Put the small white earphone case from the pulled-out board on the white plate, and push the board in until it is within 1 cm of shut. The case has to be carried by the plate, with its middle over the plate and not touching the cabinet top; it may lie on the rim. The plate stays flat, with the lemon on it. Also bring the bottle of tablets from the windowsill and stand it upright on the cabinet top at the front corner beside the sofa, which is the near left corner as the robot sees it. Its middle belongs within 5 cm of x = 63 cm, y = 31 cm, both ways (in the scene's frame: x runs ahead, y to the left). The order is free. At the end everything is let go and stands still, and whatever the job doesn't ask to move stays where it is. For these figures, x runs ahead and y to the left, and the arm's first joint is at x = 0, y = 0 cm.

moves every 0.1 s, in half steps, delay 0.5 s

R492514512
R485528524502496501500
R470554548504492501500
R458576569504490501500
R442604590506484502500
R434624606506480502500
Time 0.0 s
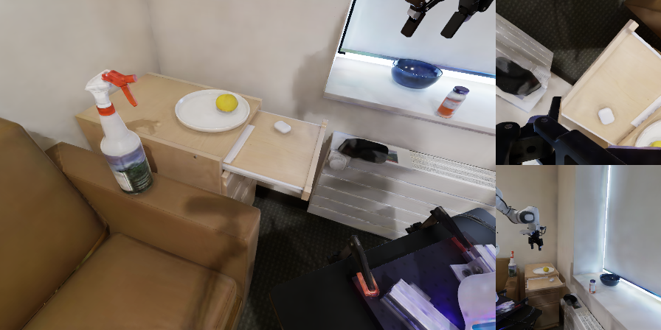C544 R577531367493599510404496473089e611437248

R429636621507476504500
R427640632507474504500
R429640639509472502500
R428642644510470501500
R427642645513470500500
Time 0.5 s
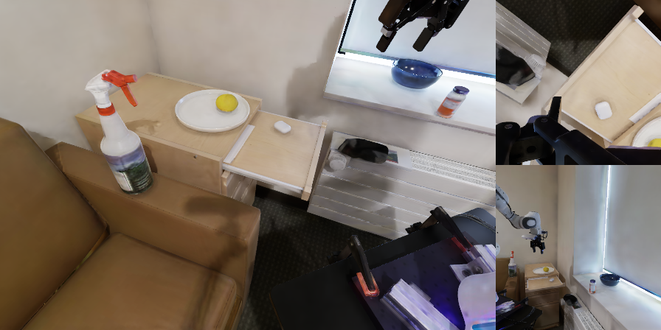C544 R570542375492599514405496469089e607434260

R424644645513470500500
R422644641512472502500
R422644639512474502500
R431636628510478503500
R440628617510480503500
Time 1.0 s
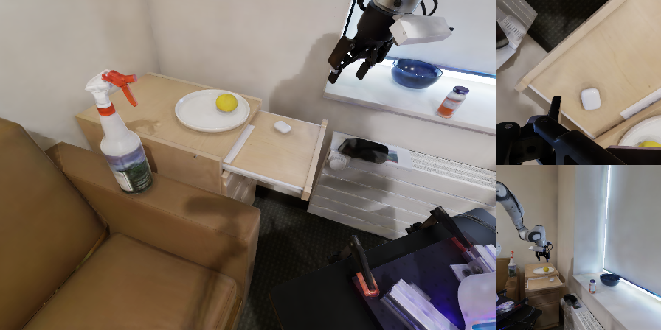C544 R558566395486597518412496454089e593436292

R451610598509486505500
R459592583509488505500
R467570564506492505500
R474554549506496505500
R481534539505498504500
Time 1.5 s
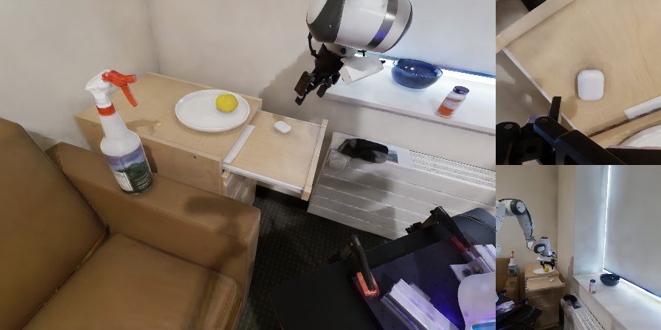C544 R545592415484596521420499440089e580451321

R485522530
R488510524
R492502519
R491498516
R494498513
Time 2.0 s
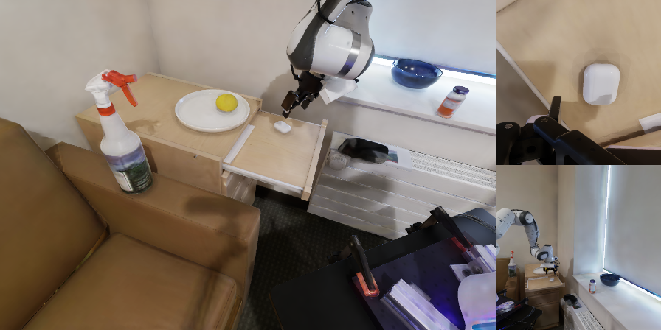C544 R539608425482596522423500436089e577466335

R494498513
R495498512
R495498512
R498500509
R499500504
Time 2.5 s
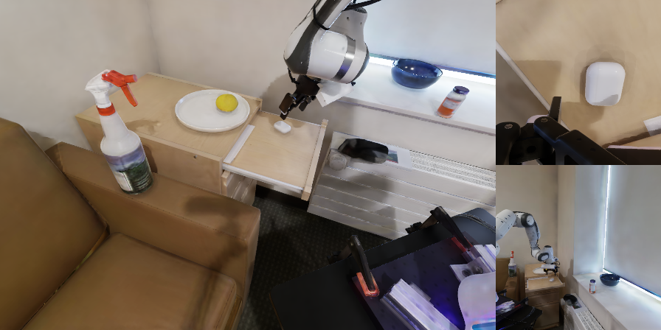C544 R538611426481596522423500436089e576469336

hold
hold
hold
hold
hold
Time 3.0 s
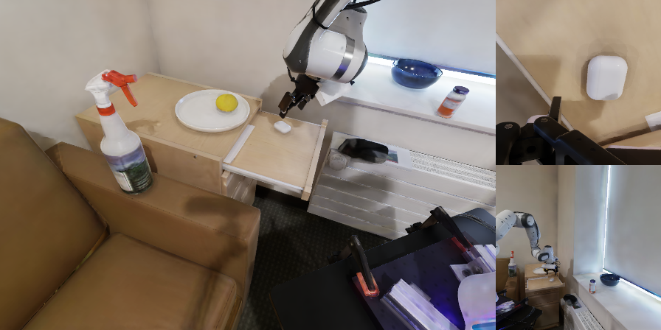C544 R538610428480595523424500435089e577469337

hold
R496514502500500500485
R493528505500500500485
R487548510500500500488
R483564514
R483568517
R485564518
R487552518
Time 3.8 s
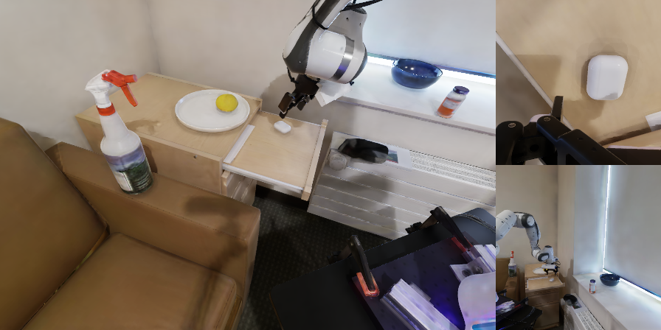C544 R537611428480595523424500435081e577471338

R487540518
R490524515
R492514512
R494506508
R495504506
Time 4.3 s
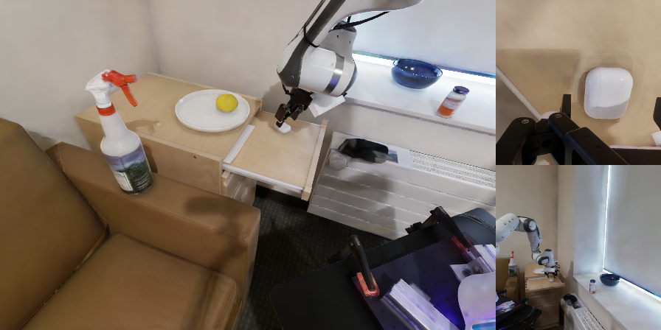C544 R535621429480595523424499435074e575478341

R495502503
R496504502
R497504500501498498460
R497504500501498498460
R497504500501498498460
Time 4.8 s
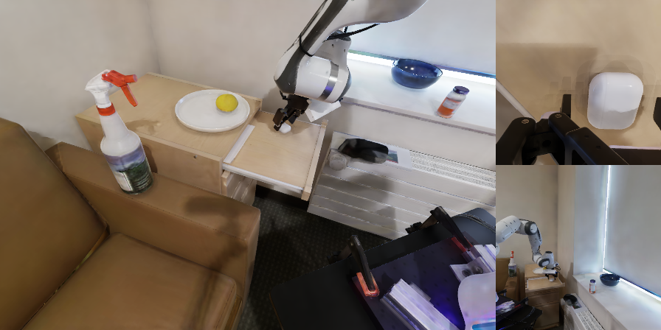C544 R535625431480595523423499436074e574482343

R499504502501498498460
R499502502501498498460
R502502501498500499460
R502502501498500499460
R502502501498502499460
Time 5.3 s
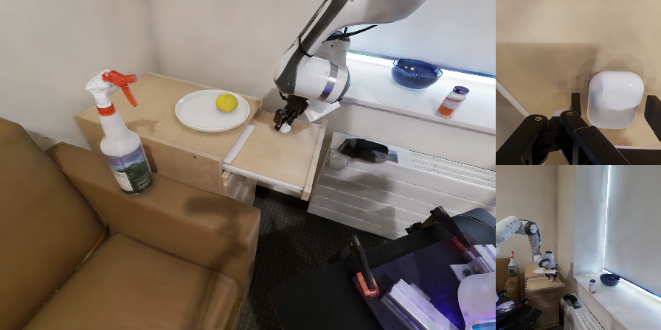C544 R534625431480595524424500436056e574483343

hold
R504502498
R504502498
R504502498
R503502497
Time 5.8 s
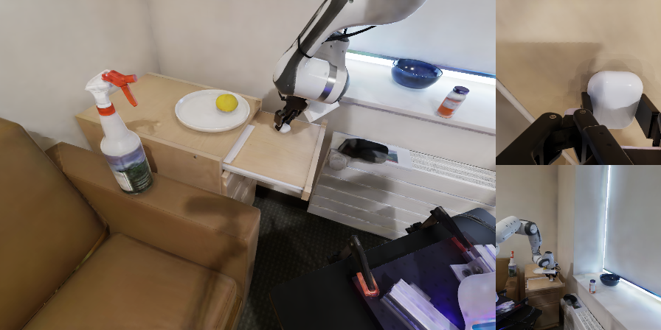C544 R534625431480595524424500435044e574483343

R503502497
R503502497
R503502497
R503502497
R503502497
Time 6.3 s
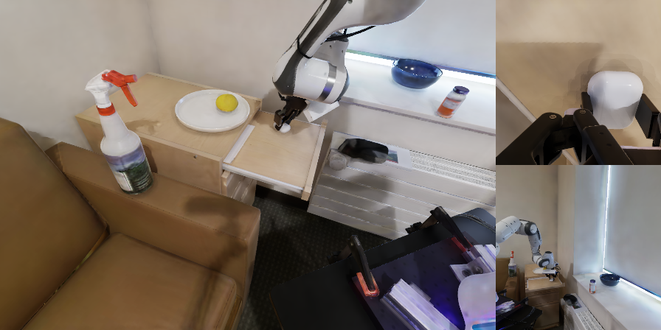C544 R534625432480595524424501435044e574483343

R503502497
R503502497
R503482497
R503464497
R500426497
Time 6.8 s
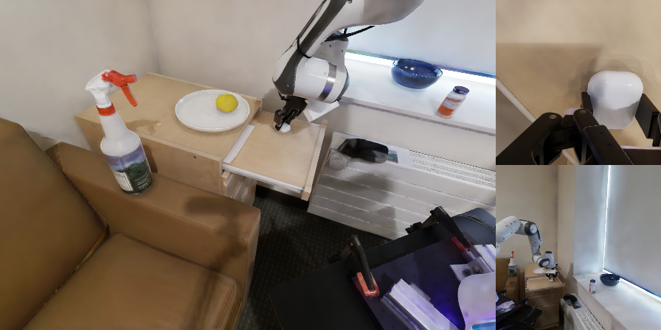C544 R534625432480595524424500435044e573483343

R497388497500504500490
R468358491502514501490
R444342479502524501490
R403370466502534501490
R374404457500540500490
R358444454500544500490
R353472460502546501490
R353484475502544501490
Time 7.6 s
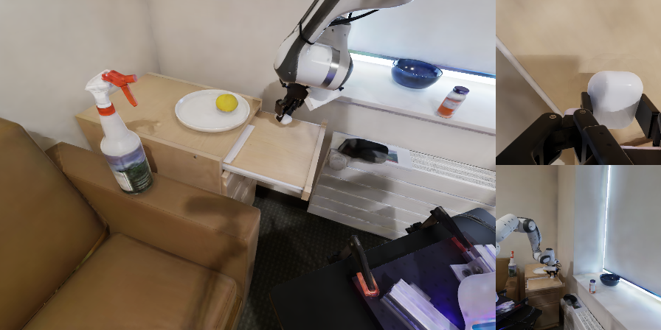C544 R533615434482595524421500439044e571478339

R354492490503542503490
R357496499504536501490
R358500503504530501490
R369512507504518501490
R379522507503510503490
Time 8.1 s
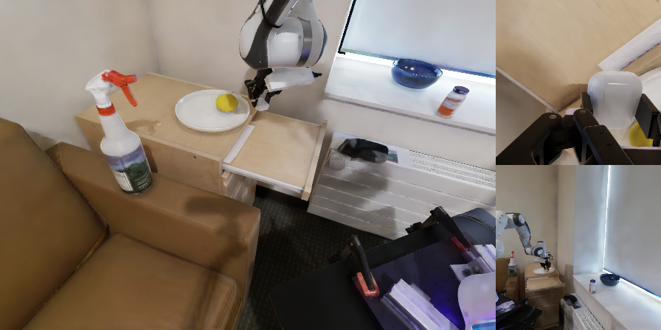C544 R509601427489596527408500461044e554472325

R409540512
R433552514
R457556516
R471552515
R480540514
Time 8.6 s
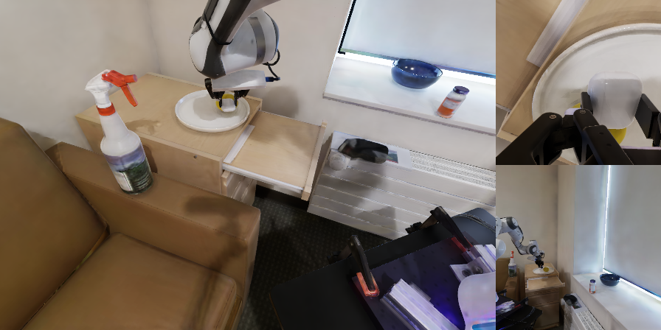C544 R483601422495595529402501480044e540481316

R483528514
R483516514
R483508511500500506490
R482502509500500506490
R484502507500500506490
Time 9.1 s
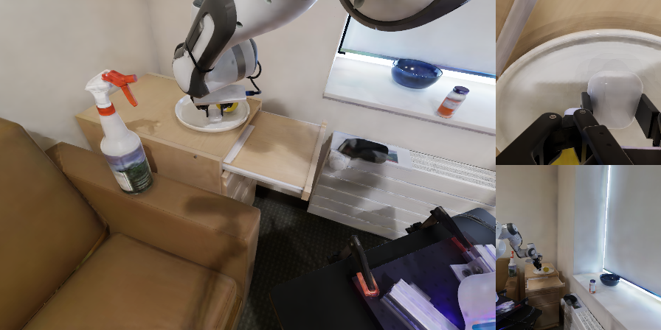C544 R475611422497595530402502481044e535493317

R486502504
R488502505
R488502505
R488502505
R489502504
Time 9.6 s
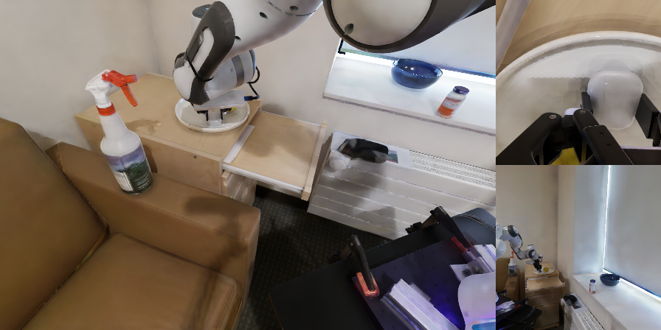C544 R474614423497595531402503481044e535497318

R490502502
R492502501
R493502499
R494502498
R494502498
R497502497
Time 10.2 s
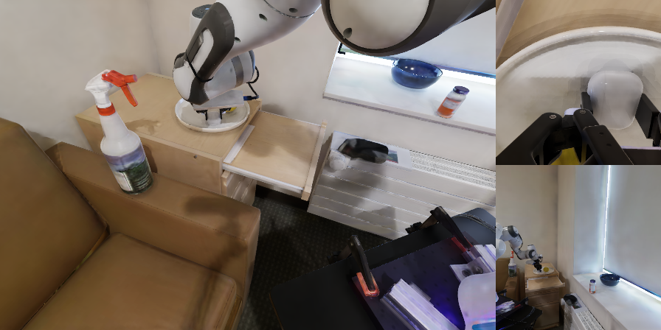C544 R473614423496595531402502482044e535498318

R497502497
hold
hold
hold
hold
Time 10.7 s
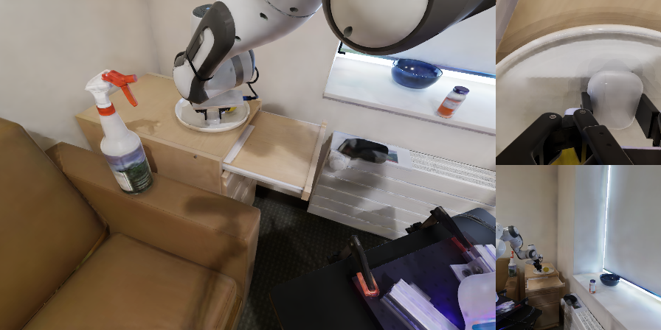C544 R473615424495595530402501482044e535498319

hold
R501500498500500500521
R501500498500500500521
R501498498500500500521
R503494500500500500514
R504470501
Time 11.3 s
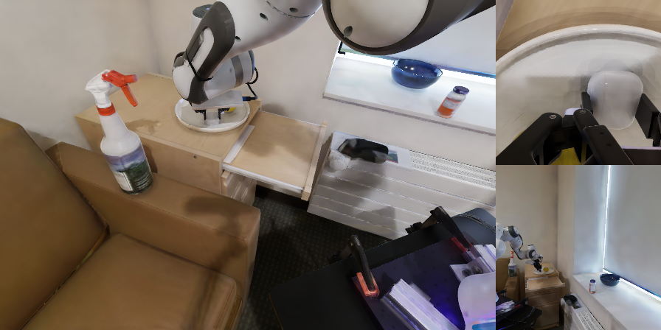C544 R472615424495595531402500482044e535498319

R504450498
R523422488
R543396476
R596406455495492496460
R641426436494482492460
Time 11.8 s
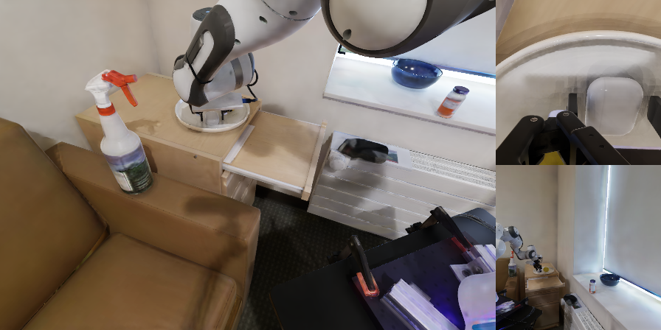C544 R472616423495595530402500482065e535498319

R679456421488468490460
R697478410485454487460
R701488408482442487460
R700488412480434486468
R695488418479430488478
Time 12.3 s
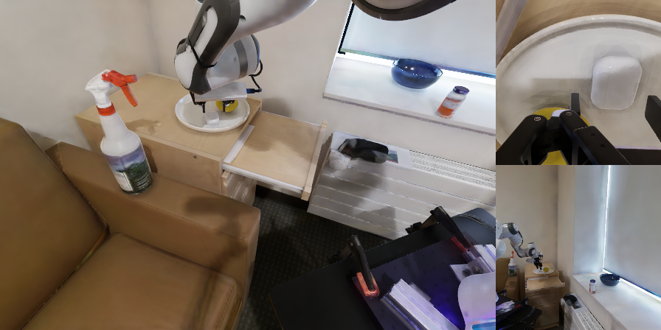C544 R476607423493595532402500480057e538489318

R692486424479426488488
R688488429480426486500
R687492433482426487500
R685498433482430487500
R683500432482434487500
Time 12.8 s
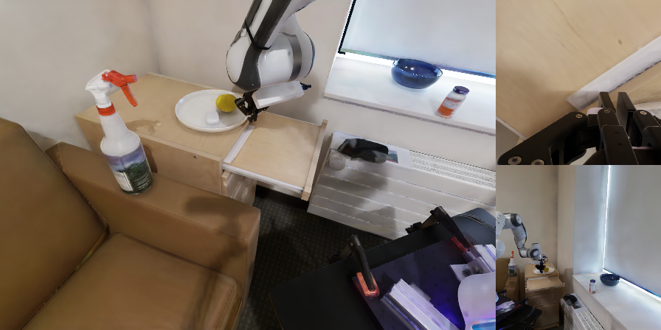C544 R509609413494598521413505452008e552471322

R672512436483444489500
R658522440485452490500
R618544448490470494500
R583562460493482496500
R543570474497492497500
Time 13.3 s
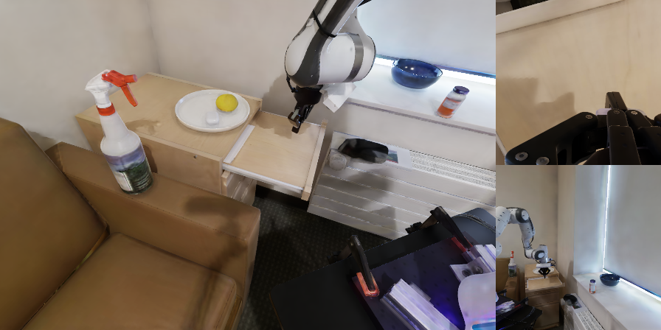C544 R543612405496600508443504418000e572462329

R520574486
R508564494
R506550502
R508534509
R511522512
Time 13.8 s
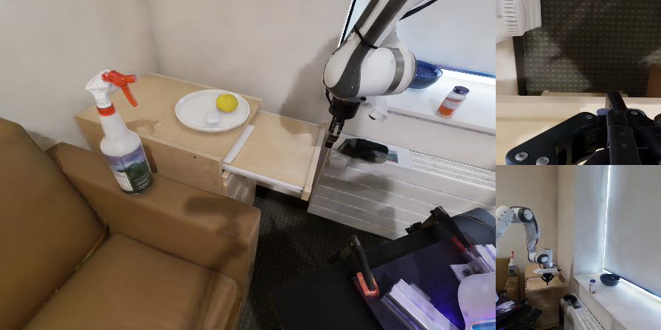C544 R568620398500600501464500407000e583462333

R512510510
R514502509
R512498508
R513498506
R513498506
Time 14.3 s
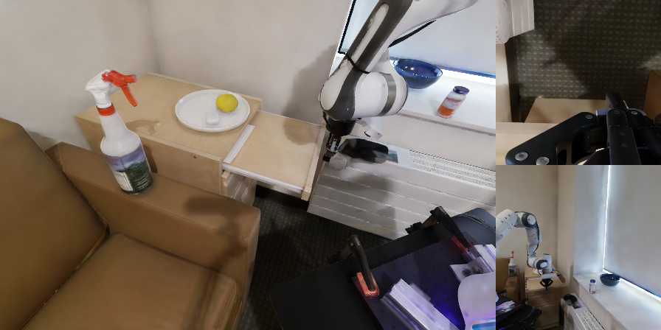C544 R568631395500600500465500406000e582469339

R515498504
R513498503
R512498502
R506498500
hold
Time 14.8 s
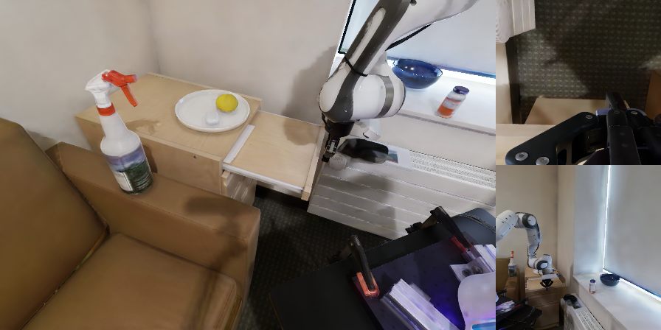C544 R568632396500600500465500406000e582471339

hold
hold
R486498504499498502500
R472498508
R452500514500500503500
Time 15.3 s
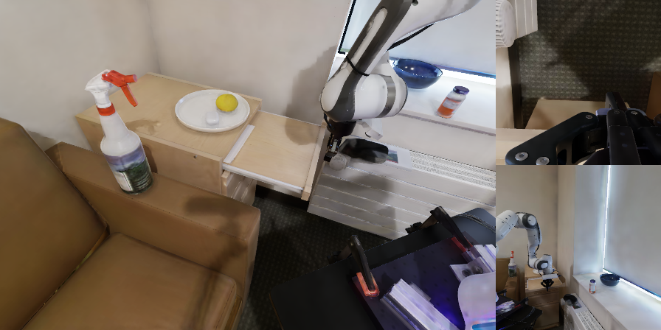C544 R570632397500600500465500406000e582471339

R435502518500500506500
R414504521499502507500
R403506525498504509500
R381506536500506513500
R366506541501506514500
R356506543501508514500
R352506545501508517500
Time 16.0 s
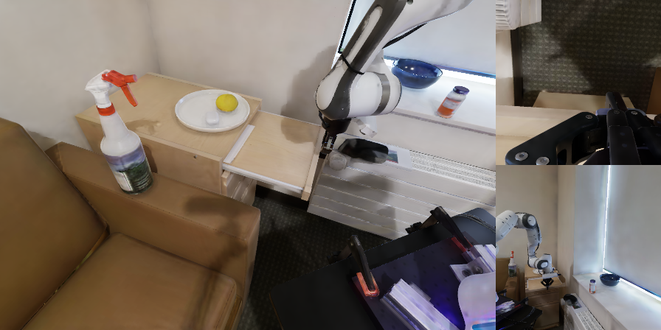C544 R565631400499600502468502405000e581471339

R353508546501508517500
R359508546501508517500
R372510543498508514500
R383510540498510514500
R398510534498510512500
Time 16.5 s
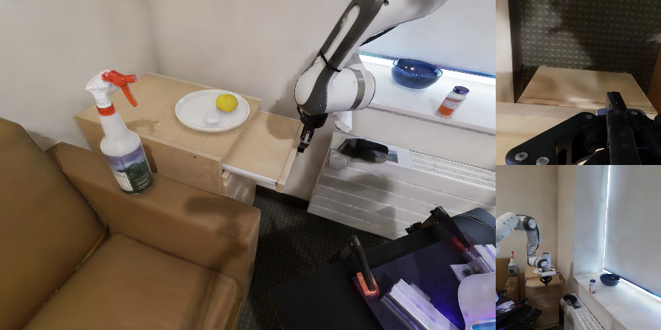C544 R546631406493600505469502405000e577475340

R409510530497508510500
R423508524496508507500
R432508521496508507500
R443508515496508507500
R451508511498508506500
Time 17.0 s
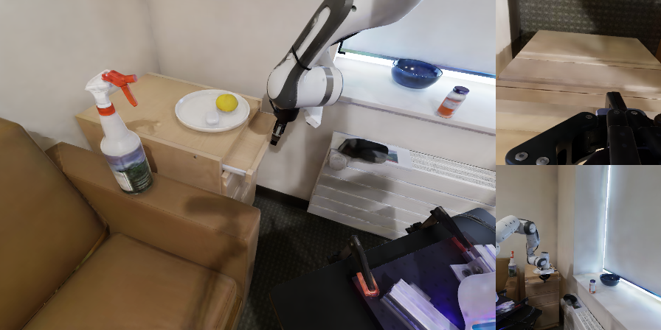C544 R524631414485599507469502405000e571482342

R459508508496508505500
R465506504496508505500
R469506503495508503500
R472504500495508503500
R473504501495508503500
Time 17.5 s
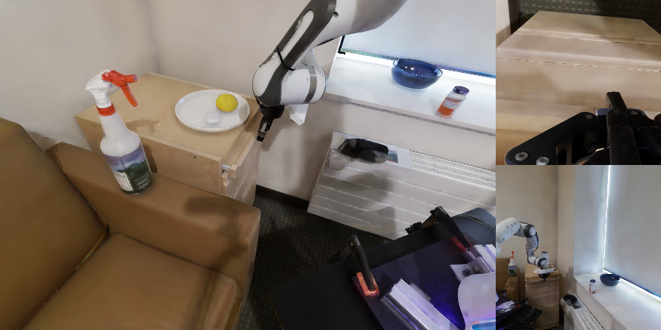C544 R513631418482598508469503405000e568487342

R474504499495508503500
R473504501495508503500
R472504500495508503500
R472504500495508503500
R472504500496508502500
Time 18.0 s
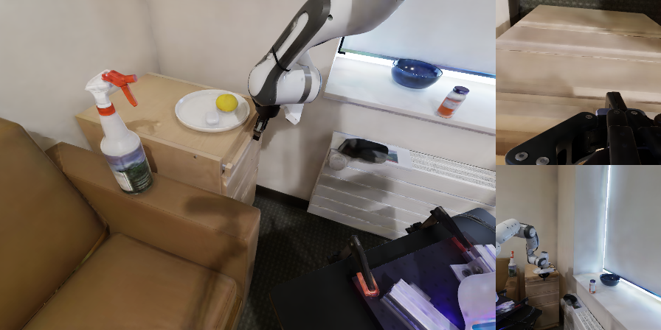C544 R510632420482598509469502405000e567489343

R476504498496508502500
R479504498496508502500
R483504496496506502500
R485504496496506502500
R485504496496506502500
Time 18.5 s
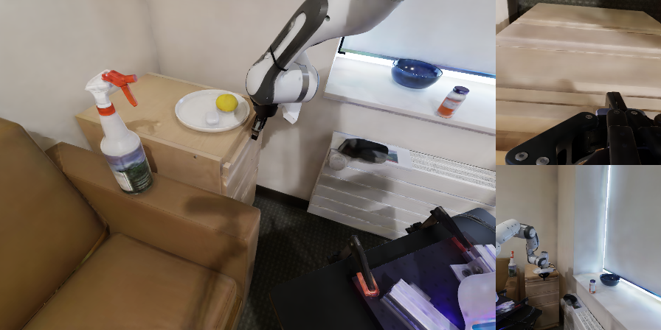C544 R509632420481598508468502405000e566490343

R485504496496506502500
R490504497
R490502499
R490500499
R492500501
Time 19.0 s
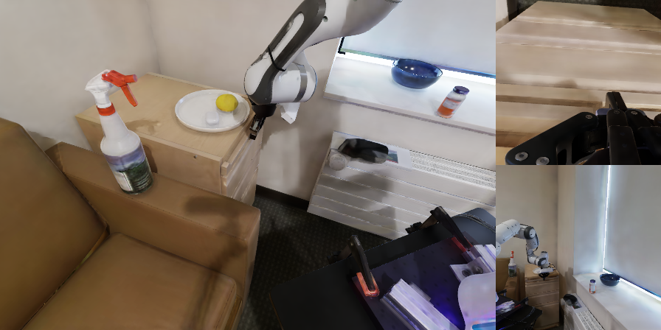C544 R507632420481598508468502405000e566491343

R492500501
R507490495
R522480490
R555462484502502501500
R587444477500506500500
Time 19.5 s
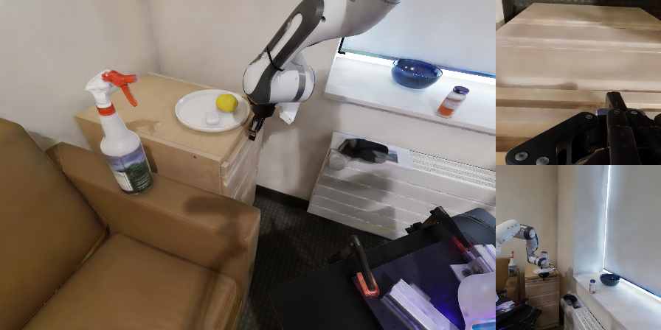C544 R507632420481598507465500406000e565491343

R633422476498512499540
R665404475497516497540
R685394476495520496540
R692388474497520495540
R692390471495522493540
R689392466494524492540
R688396463491526492540
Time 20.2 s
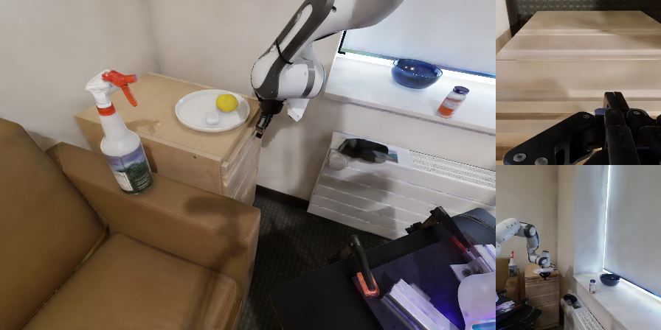C544 R516628421482598507460499408008e569486342

R686396463491528492540
R684400465491532492530
R683404466490534494521
R680410469490536494512
R679414471490536494500
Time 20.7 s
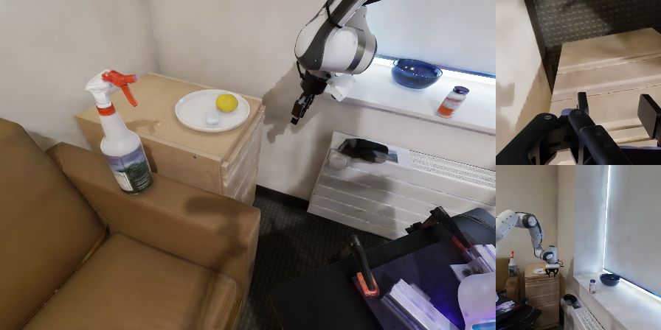C544 R547611425486599509444499417055e583469338

R680420476490536494500
R678424478490536494500
R679430486491534492500
R680436495492532494500
R682442502492530494500
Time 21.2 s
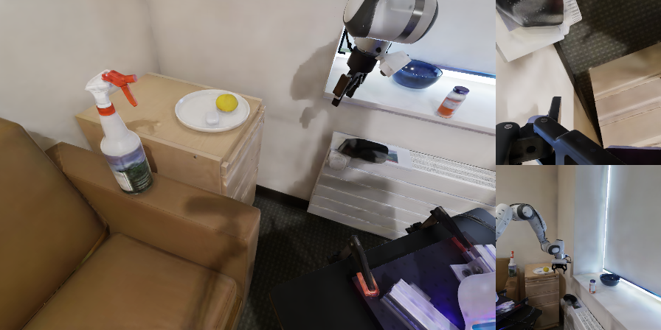C544 R580595427491599507428499431090e593457331

R685448504491530492500
R687458508491526492500
R688468513491524492500
R683486516492518494500
R679500518494510495500
